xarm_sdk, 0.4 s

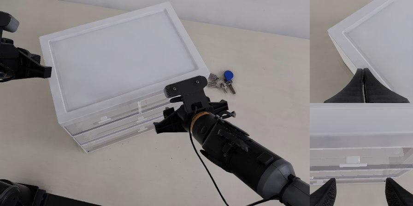R 275 -56 169, 58 34 -74, 52 -85 1, 56. L 266 263 282, 64 -7 -77, -10 -99 1, 0. Camera 12 -49 708, 44 9 -89, 21 -98 0
right.set_servo_cartesian([275.5, -56.1, 169.2, 179.3, -42.1, 31.9])
right.set_gripper_position(483)
left.set_servo_cartesian([266.1, 263.5, 282.4, 179.1, -39.9, -5.2])
left.set_gripper_position(0)

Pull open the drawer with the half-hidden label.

right.set_servo_cartesian([285.6, -40.4, 176.6, 179.9, -44.1, 32.8])
right.set_gripper_position(480)
left.set_servo_cartesian([266.2, 263.5, 282.3, 179.1, -39.8, -5.2])
